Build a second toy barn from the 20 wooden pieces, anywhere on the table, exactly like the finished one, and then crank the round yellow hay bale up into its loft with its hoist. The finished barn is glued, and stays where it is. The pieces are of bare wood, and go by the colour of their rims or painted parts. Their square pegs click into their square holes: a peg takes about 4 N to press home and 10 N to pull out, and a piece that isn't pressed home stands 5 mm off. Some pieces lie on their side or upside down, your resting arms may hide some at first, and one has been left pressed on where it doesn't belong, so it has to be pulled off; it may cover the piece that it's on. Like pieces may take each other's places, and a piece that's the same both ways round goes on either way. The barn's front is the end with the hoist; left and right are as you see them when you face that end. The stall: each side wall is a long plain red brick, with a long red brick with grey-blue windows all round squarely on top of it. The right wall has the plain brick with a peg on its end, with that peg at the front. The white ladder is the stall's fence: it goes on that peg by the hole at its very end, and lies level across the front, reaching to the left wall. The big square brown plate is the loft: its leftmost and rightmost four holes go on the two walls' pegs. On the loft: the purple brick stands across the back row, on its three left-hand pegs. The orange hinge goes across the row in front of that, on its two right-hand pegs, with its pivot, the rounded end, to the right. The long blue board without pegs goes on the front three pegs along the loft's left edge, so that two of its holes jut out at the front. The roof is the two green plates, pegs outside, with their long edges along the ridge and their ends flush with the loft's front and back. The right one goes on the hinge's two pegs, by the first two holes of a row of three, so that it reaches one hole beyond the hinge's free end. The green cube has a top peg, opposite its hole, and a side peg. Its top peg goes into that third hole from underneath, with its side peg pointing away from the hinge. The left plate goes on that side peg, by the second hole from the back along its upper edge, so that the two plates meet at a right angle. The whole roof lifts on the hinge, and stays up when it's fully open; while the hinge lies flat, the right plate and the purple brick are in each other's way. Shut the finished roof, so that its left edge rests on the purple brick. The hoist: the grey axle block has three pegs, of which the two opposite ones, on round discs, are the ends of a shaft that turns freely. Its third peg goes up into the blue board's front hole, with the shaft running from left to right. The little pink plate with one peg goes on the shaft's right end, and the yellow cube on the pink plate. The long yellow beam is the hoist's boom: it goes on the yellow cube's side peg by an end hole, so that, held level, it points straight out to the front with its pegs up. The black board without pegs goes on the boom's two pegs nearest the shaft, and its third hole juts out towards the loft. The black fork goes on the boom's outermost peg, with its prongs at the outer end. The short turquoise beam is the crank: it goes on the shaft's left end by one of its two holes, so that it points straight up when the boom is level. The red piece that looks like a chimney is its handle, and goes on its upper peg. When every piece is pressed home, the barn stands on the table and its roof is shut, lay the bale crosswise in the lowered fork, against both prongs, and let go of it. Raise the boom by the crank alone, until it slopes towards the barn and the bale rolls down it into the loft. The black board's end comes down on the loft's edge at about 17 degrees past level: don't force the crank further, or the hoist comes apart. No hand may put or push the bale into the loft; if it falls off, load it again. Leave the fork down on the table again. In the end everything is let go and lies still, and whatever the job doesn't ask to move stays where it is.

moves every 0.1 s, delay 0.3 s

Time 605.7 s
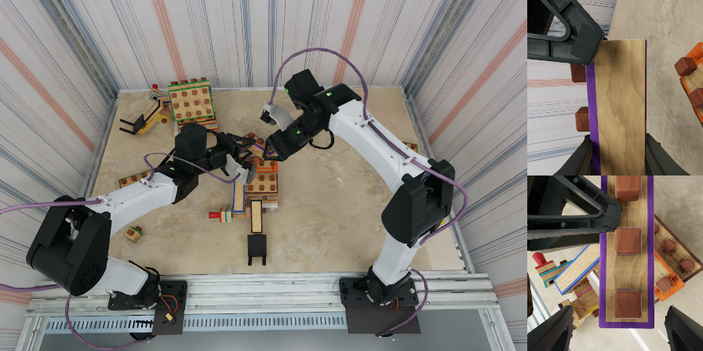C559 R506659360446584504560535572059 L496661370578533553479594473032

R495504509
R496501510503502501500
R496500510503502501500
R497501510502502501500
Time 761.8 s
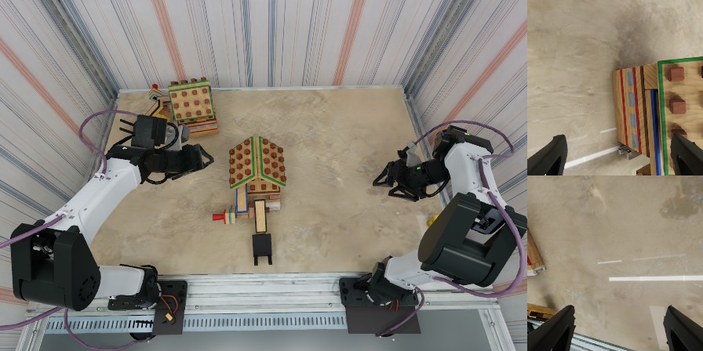C559 R583680344457590513585545472058 L456673362551576540584446496069

R522516493494512480500 L472488467499515497500
R522515493495513479500 L474484465501514495500
R523514494495513478500 L476479464503513492500
R523513494496513479500 L479477466504512491500
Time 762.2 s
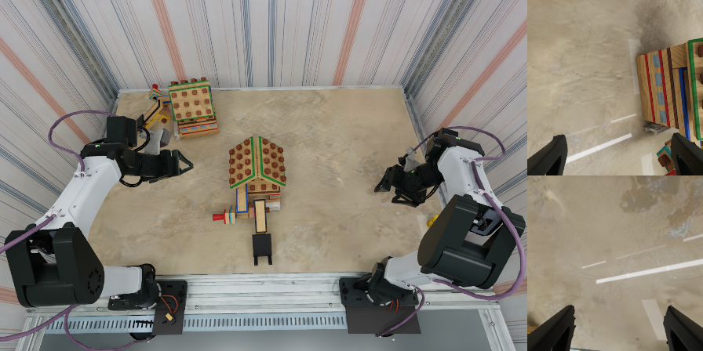C559 R586685341470595508586530460058 L443673357553577536584447489069

R526513494496515477500 L478475470505507491500
R529513494497517475500 L477475474506503491500
R525508496499513479500 L488480479504502492500
R527507496500514477500 L501484483501504494500
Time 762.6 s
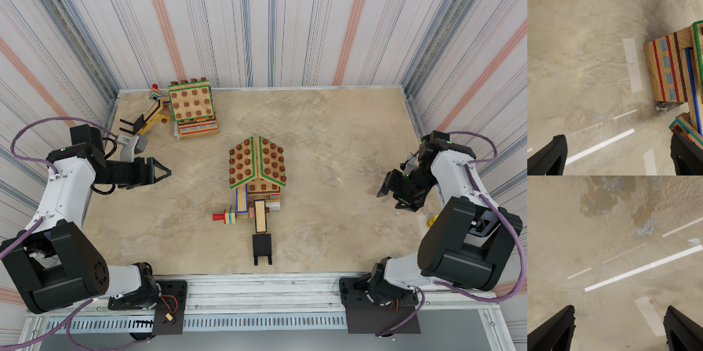C559 R589689340482598504585517451058 L432670352557573537582445483069

R529506496501516475500 L512487487499506494500
R531507495501518472500 L513488489499505495500
R533505495503520471500 L512489490498504495500
R535502496505521470500 L511490491498503495500
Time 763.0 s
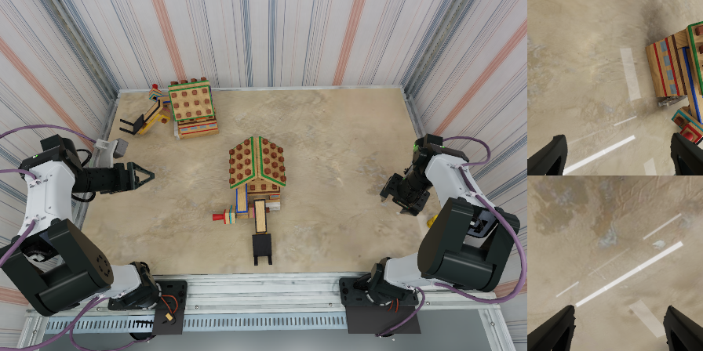C559 R594694338499600501579501439058 L424667348559569542580444481069

R535500497506521469500 L510491491497502495500
R535496498508521469500 L508494492497501496500
R534495498510520468500 L506497493497500497500
R534492498512520468500 L504499495
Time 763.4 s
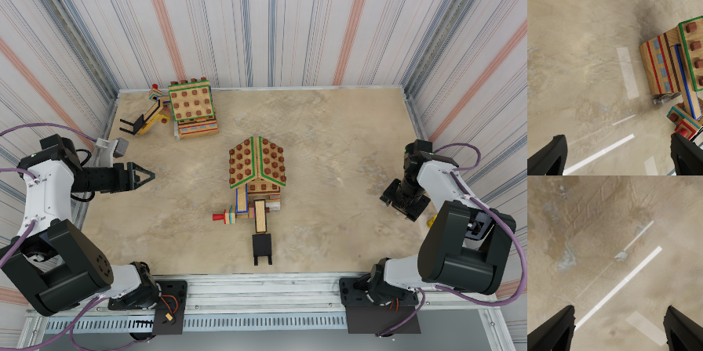C559 R600697335519598498567485427058 L425665348561567541579442478069

R533489498513520468500 L502499497
R533485500515520468500 L501499498
R532483499516520469500
R531481499518519469500
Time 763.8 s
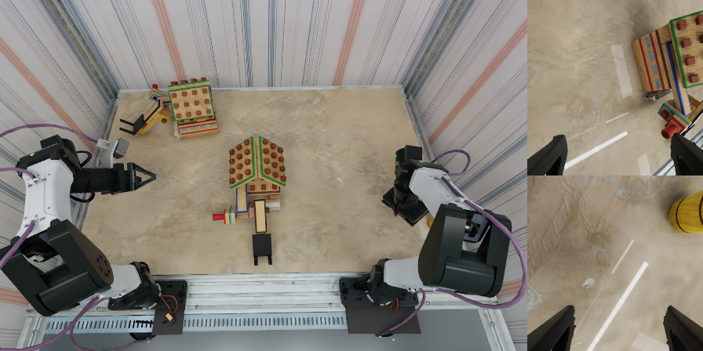C559 R605699333539592497550476417058 L427665346563567539577439479069

R529480498519518469500
R527478498519518468500
R525476498520517469500
R522477500517513474500
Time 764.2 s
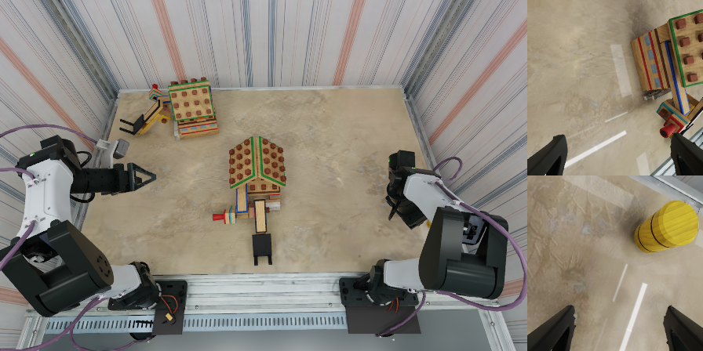C559 R611698332557582499532477408058 L427664346563567539577439479069

R520477498516511476500
R518477498516510477500
R516476497517510477500
R514478498514508480500
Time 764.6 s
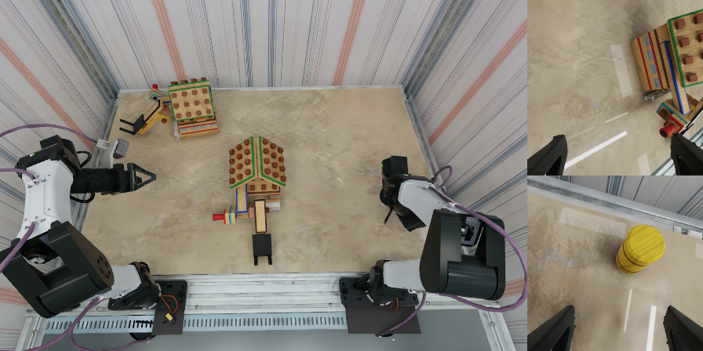C559 R615696331570571500517483403058 L427664346563567540577440479069

R513479497514508480500
R512480494514507479500
R510481494511506482500
R509482496509505485500
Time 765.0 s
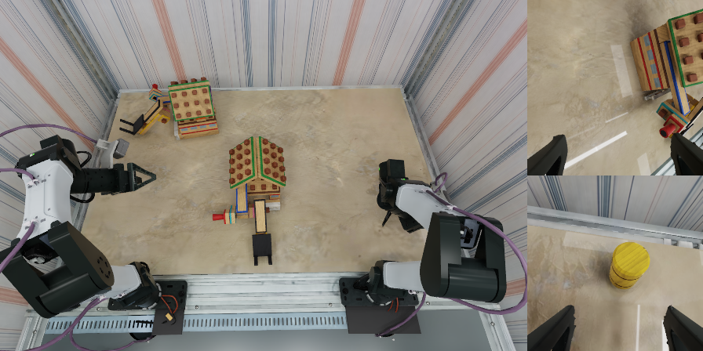C559 R617695331577564501510491401058 L427664346563567540577440479069

R509481500508504487500
R508483500507503488500
R507483500506502488500
R507484500505502489500
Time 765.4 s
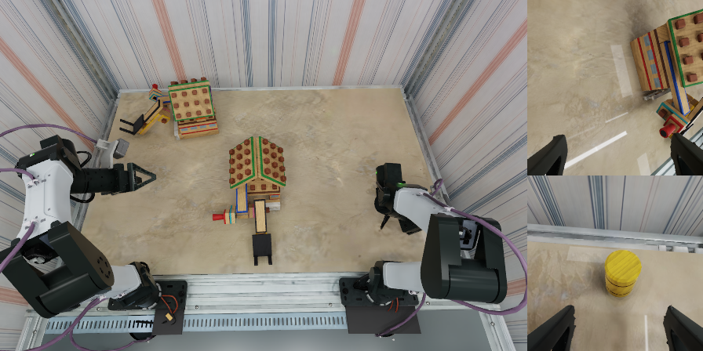C559 R617694330581559502506495400058 L427664346563567540577440479069

R507486499504502490500
R506489498502502492500
R505492497501501494500
R503495498500501496500
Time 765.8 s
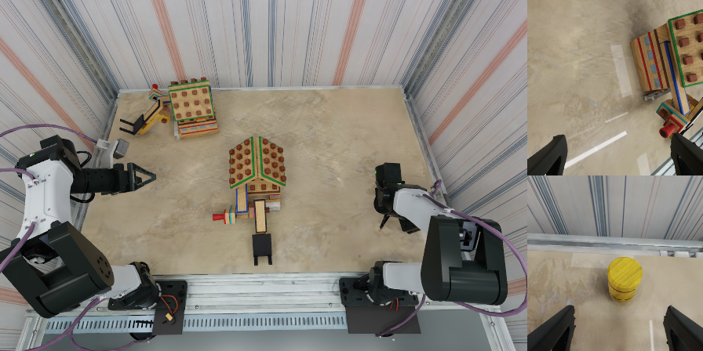C559 R618692330583555503505499400058 L427664346563567540577440479069

R501497499
hold
hold
hold
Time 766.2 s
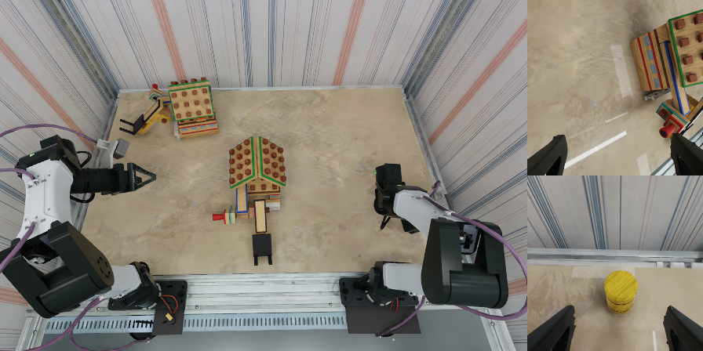C559 R619690330586551503503500400058 L427664346563567540577440479069

hold
R504506504500499500500
R509511507501498500500
R512517506
R514521503
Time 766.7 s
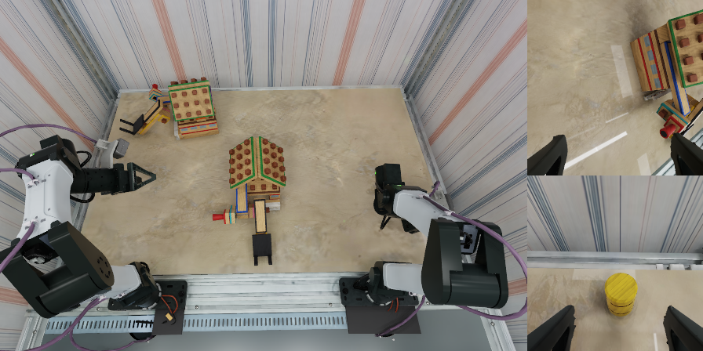C559 R619690330587550503503501400058 L427664346563567540577440479069

R509516504
R509513505499497502500
R509512505499497502500
R510514502498498503500
